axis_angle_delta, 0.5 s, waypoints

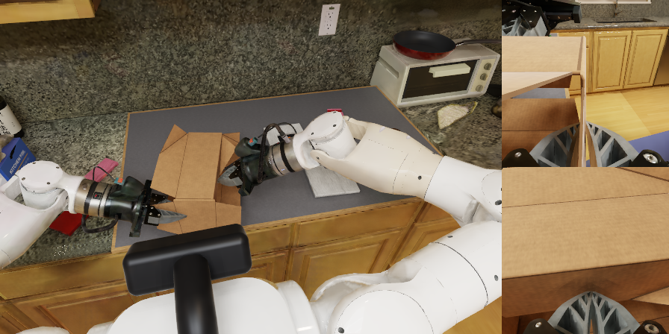R 425 -67 164, 30 78 -54, 93 -36 0, 0. L 355 36 145, -20 -92 -33, -98 20 1, 3. Camera -118 -31 735, 71 -14 -69, -19 -98 0

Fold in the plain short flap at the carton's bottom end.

right position: -2.1 -4.7 -0.3; rotation: 0.28 0.37 0.88 0.6
left rotation: -0.36 0.73 -0.58 0.1; gripper: 0.0
